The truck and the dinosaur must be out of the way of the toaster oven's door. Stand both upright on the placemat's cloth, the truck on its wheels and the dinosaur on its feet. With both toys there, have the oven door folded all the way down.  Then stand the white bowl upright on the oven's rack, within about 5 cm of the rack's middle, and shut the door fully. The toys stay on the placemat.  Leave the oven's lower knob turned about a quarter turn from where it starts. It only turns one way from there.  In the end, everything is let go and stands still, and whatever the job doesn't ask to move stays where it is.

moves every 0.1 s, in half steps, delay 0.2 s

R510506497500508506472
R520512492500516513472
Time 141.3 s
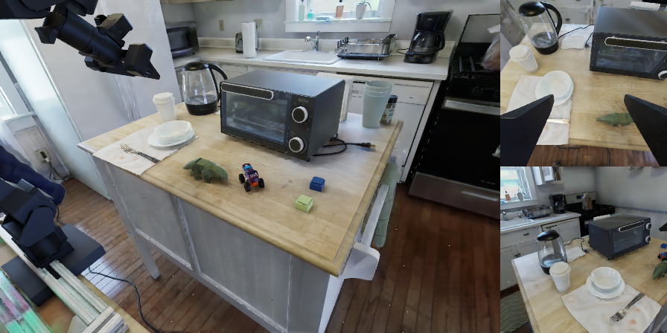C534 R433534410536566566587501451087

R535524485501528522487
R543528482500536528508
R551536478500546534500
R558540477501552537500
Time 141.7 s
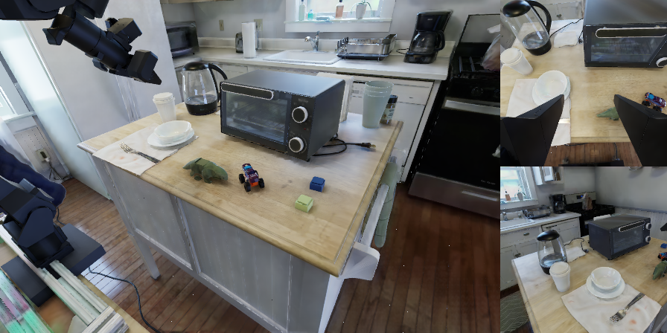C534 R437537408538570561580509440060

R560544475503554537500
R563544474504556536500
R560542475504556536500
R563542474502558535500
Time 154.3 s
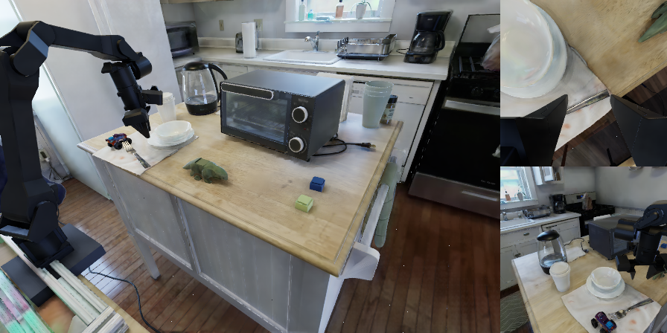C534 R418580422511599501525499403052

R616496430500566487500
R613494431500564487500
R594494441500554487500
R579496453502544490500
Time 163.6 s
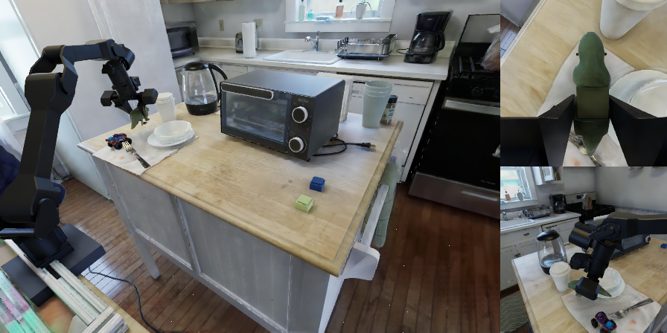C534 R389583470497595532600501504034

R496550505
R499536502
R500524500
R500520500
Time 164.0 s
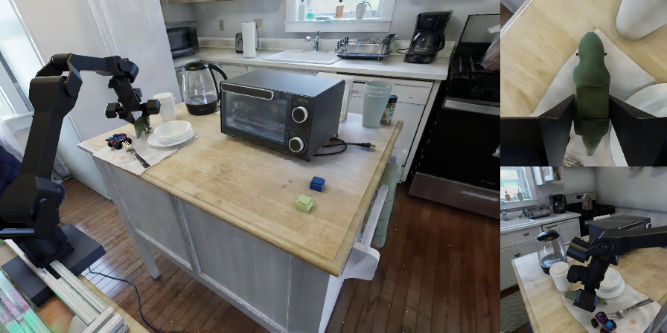C534 R388593472496595532599500512034

R501512498
hold
hold
hold
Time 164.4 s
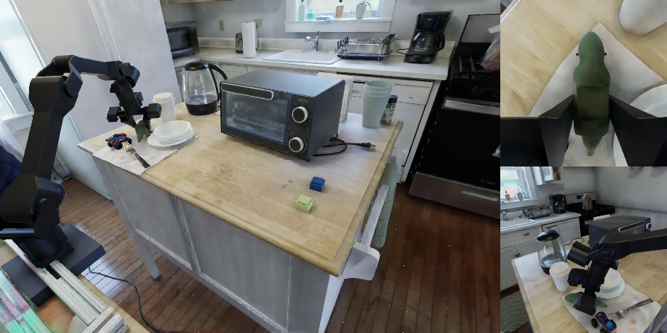C534 R388596472496594533599500512034

R500502500500500500527
R500502500500500500527
R500500500500500500517
hold
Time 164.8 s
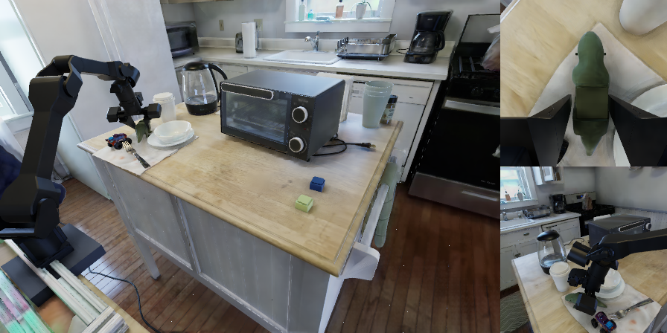C534 R388596472496594533599500512053

hold
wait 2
R500482494
R501466485
R504442472499502502500
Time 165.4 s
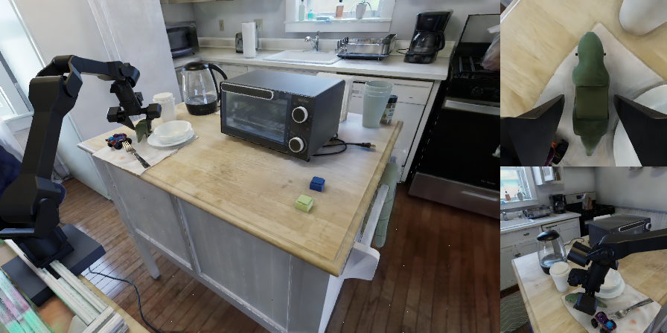C534 R388596472496594533599500512061

R505430459497506501500
R514454422487524506500
R520482394478540509500
R524506377472550511500
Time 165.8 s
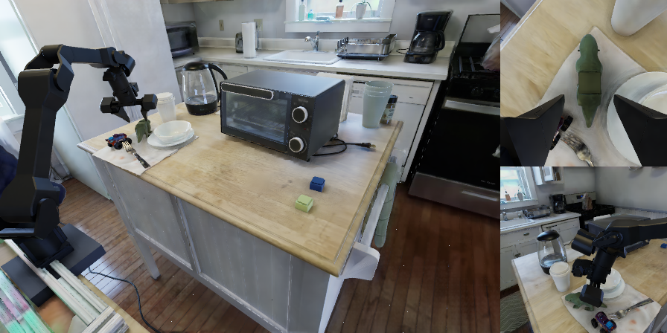C534 R388585465496595531600502509061

R526510373473552509500
R523512374474554507500
R524512377473554505500
R523520393478546502500
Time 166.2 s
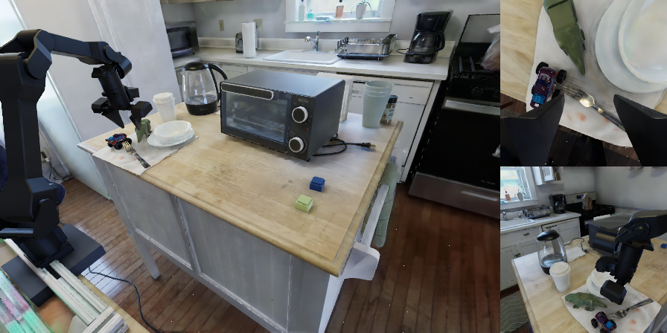C534 R393584441497599515596507474061

R521530410483538500500
R515546437489522500500
R512554455494514500500
R509546476498506499500
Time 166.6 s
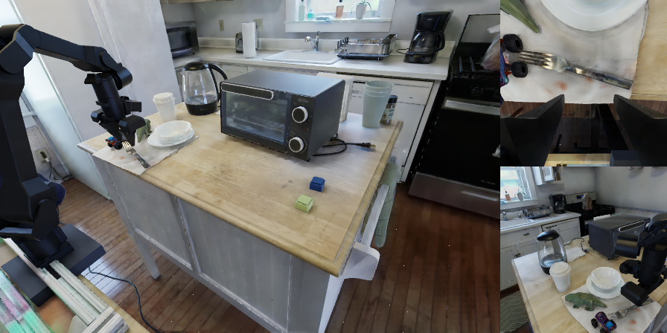C534 R397588421499600502584502446061

R507532488
R502516494
R501504498
hold
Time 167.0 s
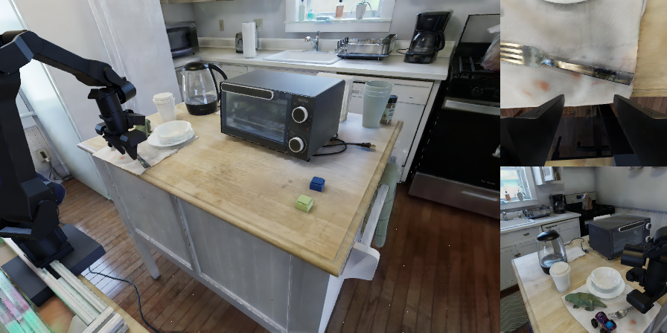C534 R398596416499600500582501443061

hold
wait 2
R499500502500488500467
R498500506500476500467
R500498513500460500482
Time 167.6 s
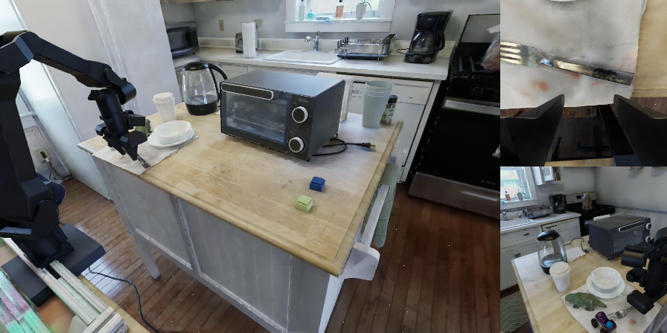C534 R398596416499600500582501443053

R501498515499450497500
R503498516499442497500
R502500518499436497500
R499500519499432497500
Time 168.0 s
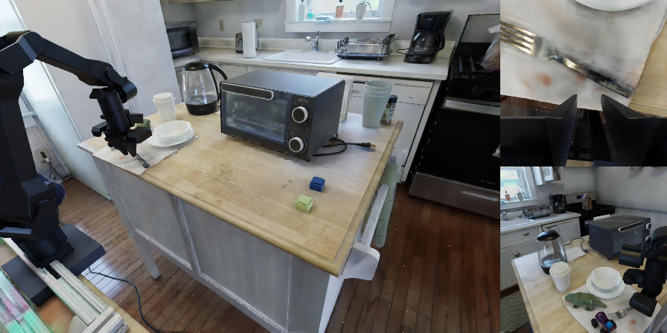C534 R398596419499600500595501469028

R501498520499432497500
R499498519498432499500
R501498520498432499500
R500502517499434497500
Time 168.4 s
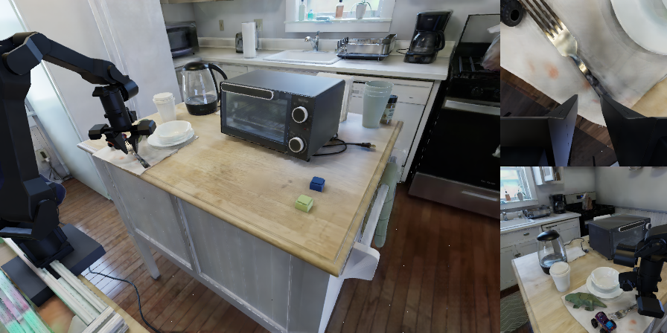C534 R398595423500600500599500515027

R502506518499438497500
R501514515499448497500
R501522513500458500500
R502528507500478500500
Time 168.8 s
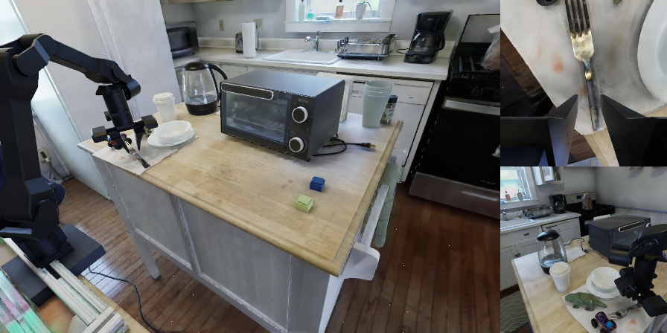C534 R398596426500600499583500556027

R500530500500492500500
R499520497
R501508498
hold
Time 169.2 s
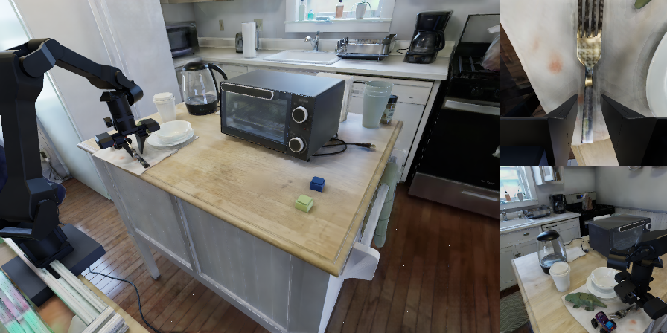C534 R399601427501600500574500567027

hold
R499500502500500500495
R499500502500500500495
R500502500500500500492
R503502499500500500492
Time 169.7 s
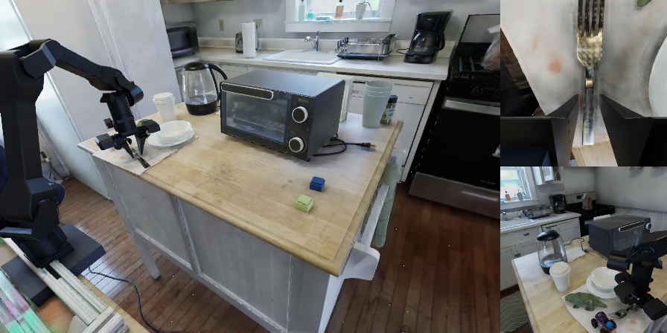C534 R399601428501600500574500567022

R500500500500500500495
R500500500500500500495
R500500500500500500495
R500500500500500500495
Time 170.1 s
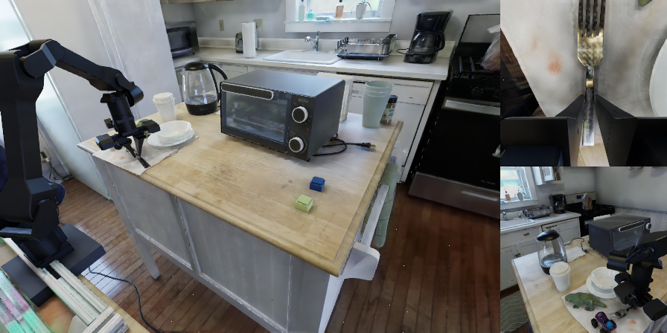C534 R399601427501600500574500567012

R500500500500500500495
R500500500500500500495
R500500500500500500495
R505498493500498500506
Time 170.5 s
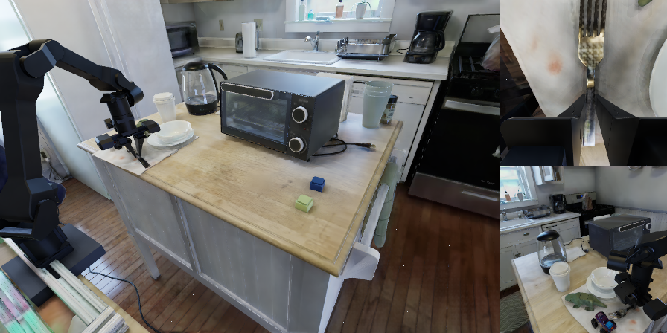C534 R399601427501600500574500567009

R511496487
R512496492500490500500
R508498503500484500500
R503500510500476500500
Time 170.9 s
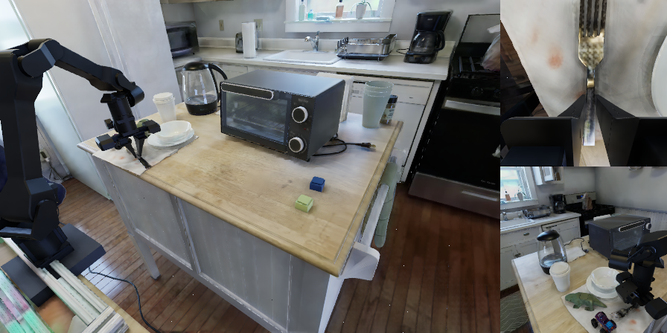C534 R400601426501600499573500568009

R504500512498474499500
R504500512498476499500
R503498510500478500500
R503502510500484500500
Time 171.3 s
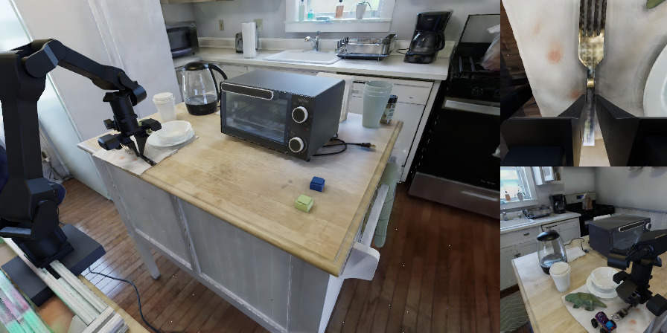C534 R401601428501600499561500579009

R505504510500488500500
R502502507
hold
hold
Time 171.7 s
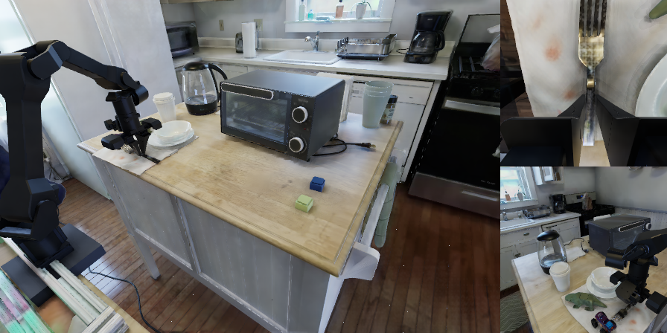C534 R401601430501600499553500585009

hold
R500500500500500500527
R500500500501500498527
R498500499500500500517
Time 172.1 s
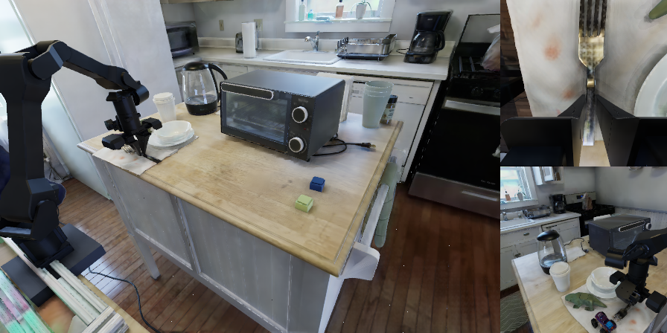C534 R402601430501600499552500585014

hold
hold
hold
hold
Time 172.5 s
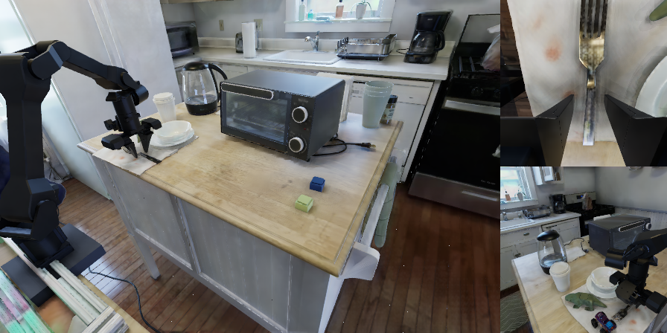C534 R401601430501600499552500585037

R501482498
R503462499
R513432500504502500500
R522414499506504500500
R562416500520508497500
R597426498532512495500
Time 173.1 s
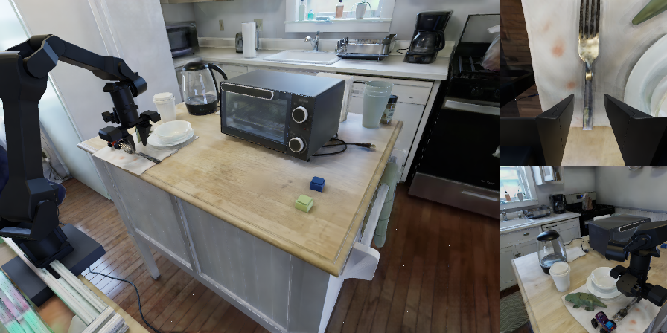C534 R403592430501600500553499585036

R618436497538514491500
R618436497538512489500
R618438497535510485500
R621438496534510483500
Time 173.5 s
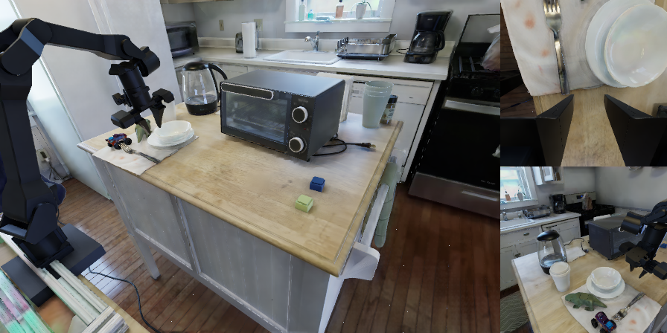C534 R422578429506598521560480578036

R621436496532508478500
R620434498533508474500
R618434497530506471500
R619434495529506468500
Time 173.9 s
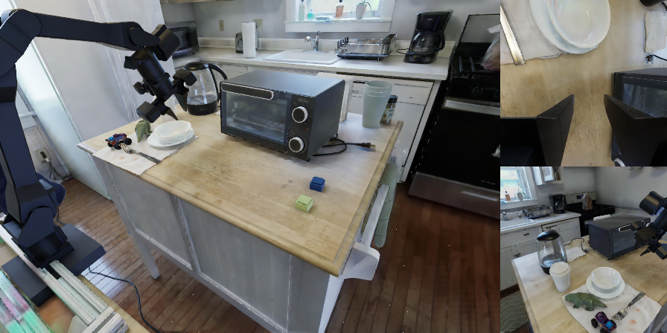C534 R446565428520588542560455566036

R617436496523504466500
R614436497521504465500
R597446498517502470500
R580456498513500475500
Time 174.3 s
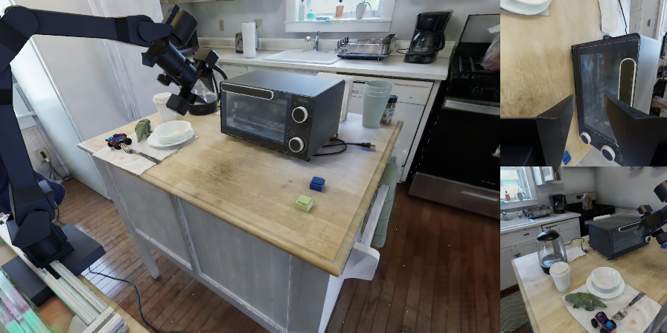C534 R470553427540573556550431553036

R555472497509500482500
R537480499507500488500
R516490502502500494500
R506496502
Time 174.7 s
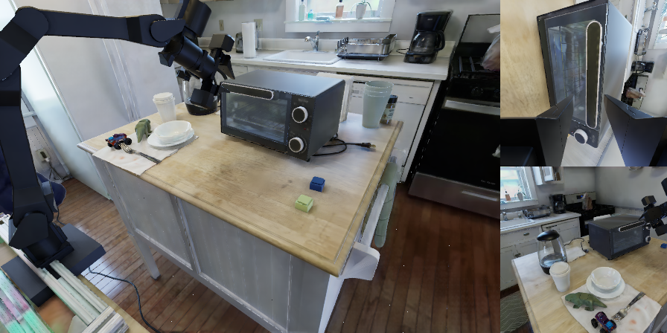C534 R485545427551560561538420547036

hold
hold
hold
hold
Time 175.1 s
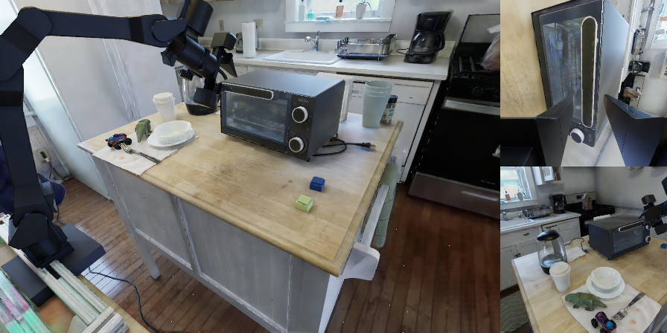C534 R486545427551559562537420546036

R510510512
R523522525
R530534539
R533536542
R526528533
R521522525
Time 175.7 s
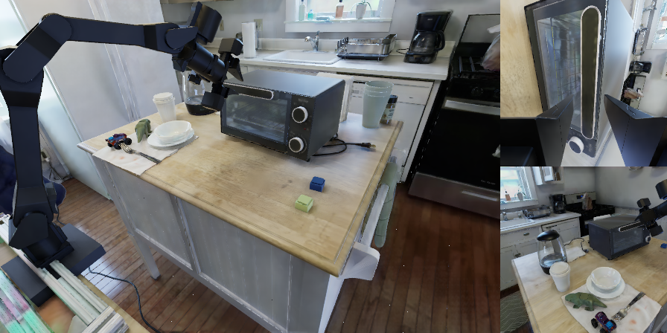C534 R490550432551559562537420547036

R510510514
R502502505
hold
hold
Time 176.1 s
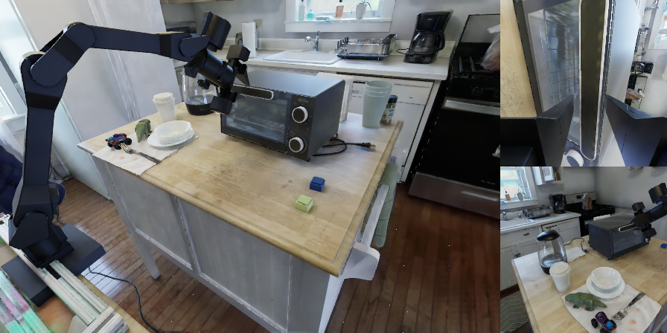C534 R494553436551560562537420547036

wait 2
R488504485499500502495
R478506473499500502495
R473512464497502503494
R470516461496502505494
R468516460496500505495
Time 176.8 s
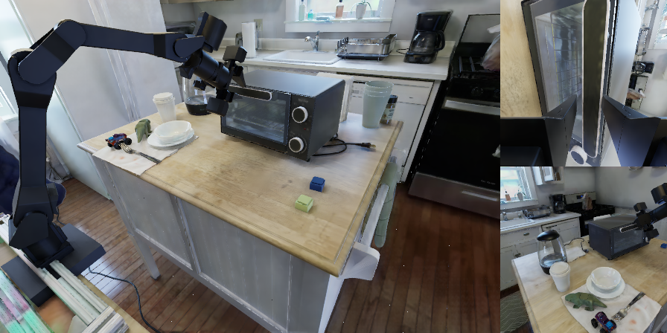C534 R491554433551560561537420547030

R470524459494500504494
R471526464495500502494
R471524464495500502494
R473528464494500504494
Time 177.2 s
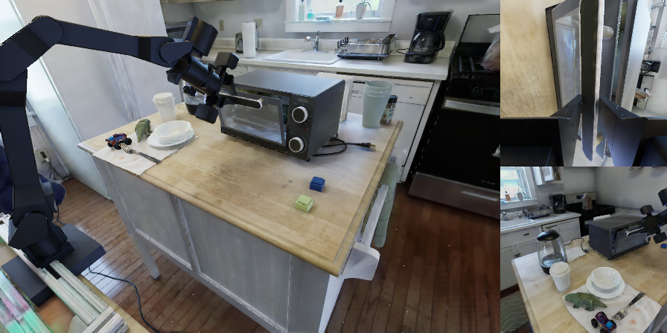C534 R485557425550563559540422549018

R472530466495498502495
R474534467497498503495
R475536469496500505495
R477538470496500505495
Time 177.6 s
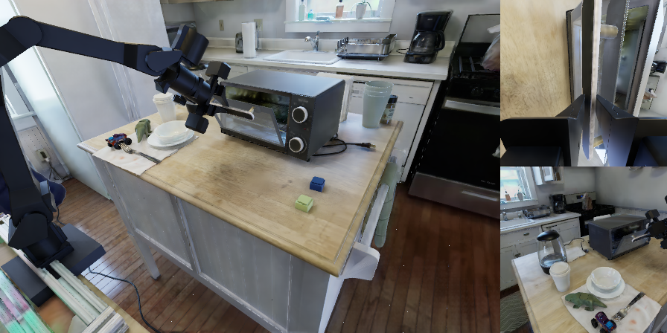C534 R479562418549566558541425551011

R476540472494500504495
R476546472494500504495
R476550474496500505495
R480558473497500503495
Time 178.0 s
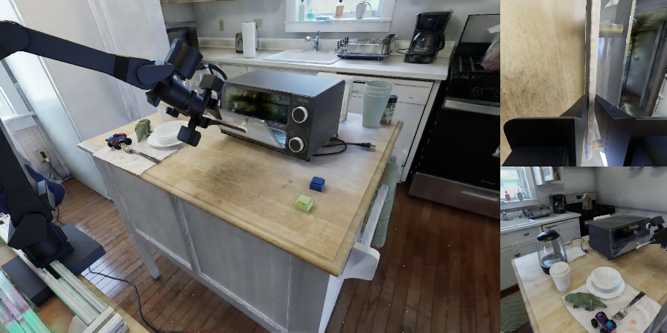C534 R474569412547569556543427553006

R481560476497500501507
R480570478
R484572481
R488572485499500502507
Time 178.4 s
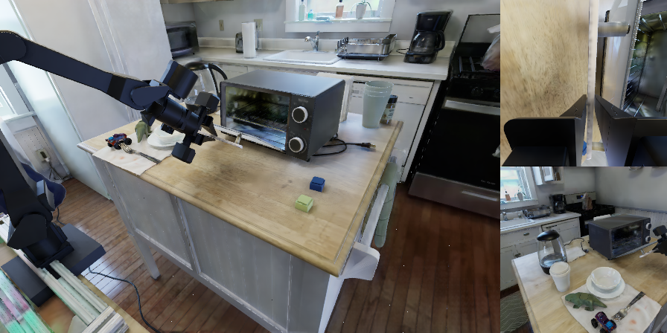C534 R470579407546570555544428554007

R492572488
R494556493497500501507
R496538499
R500516500500498500507
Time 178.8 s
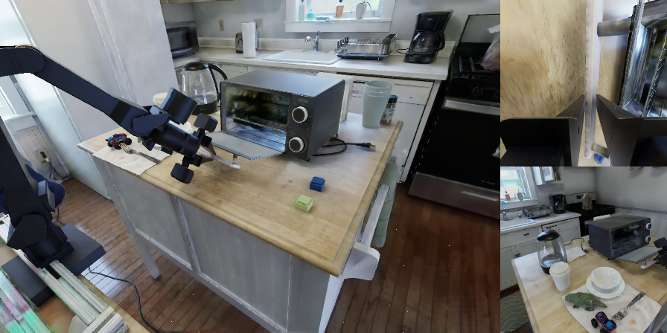C534 R468592404546571554545429555012

R499506502
hold
hold
hold
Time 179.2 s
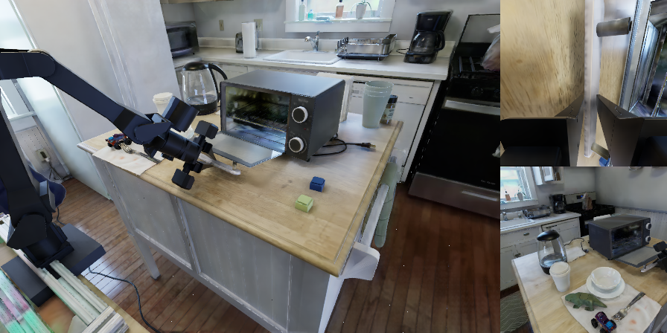C534 R468596404545571554545430555013

R499500502500500500514
R499500502500500500513
R500500500500500500508
hold
hold
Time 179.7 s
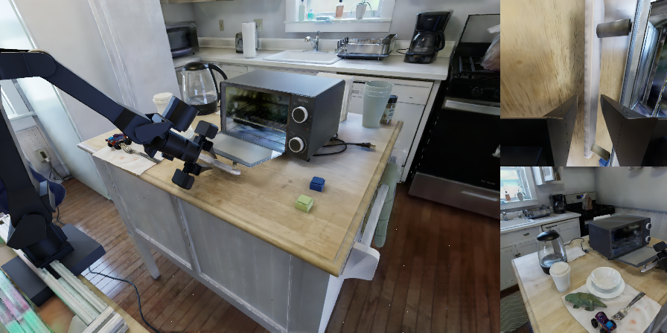C534 R468596404545571554545430555027

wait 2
R492488488
R483476477
R462460475499498502500
R446452480499496504500
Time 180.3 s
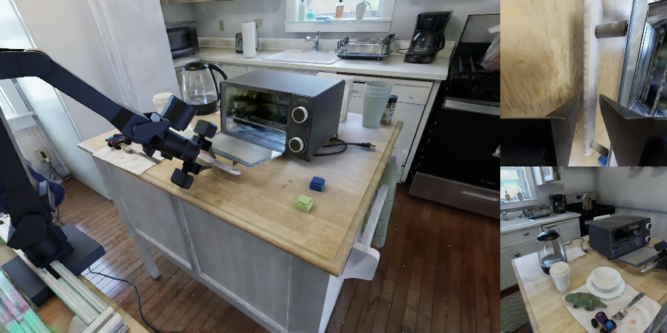C534 R467594403545571554545429555025

R422460520496490505500
R407474555495484507500
R400482574493482506500
R404482575493482506500
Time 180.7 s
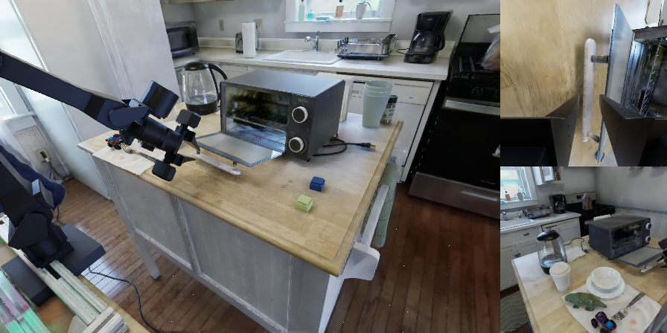C534 R454586404540573555543432559025

R401482576494482504500
R401482576494482504500
R405484573493484502500
R410484569493486502500
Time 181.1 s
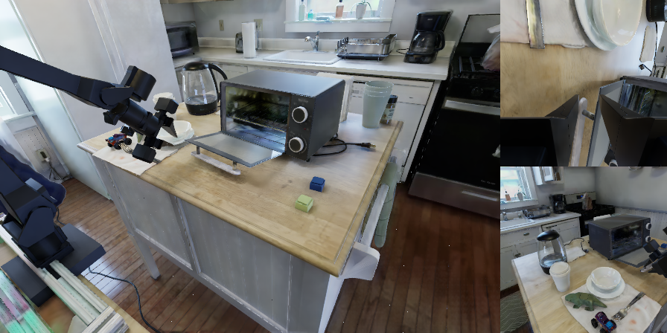C534 R434583419530577557537436567025

R425486558496488500500
R438488545496490500500
R459492530
R473496520
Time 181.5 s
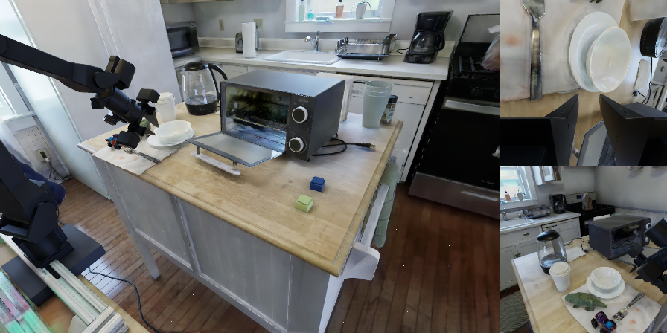C534 R418580433524579556531439573025

R488500510
R497500503
hold
hold
